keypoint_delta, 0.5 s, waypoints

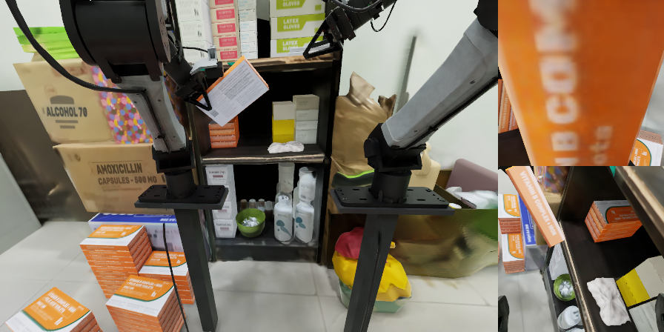R 157 -61 566, -73 50 47, 37 -29 88, 98. L -121 59 603, 46 80 39, 6 41 -91, 23. Camera 788, -2 39 92, 100 6 0

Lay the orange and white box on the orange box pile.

R476511486493483451420433446 L537523519586426476594422462
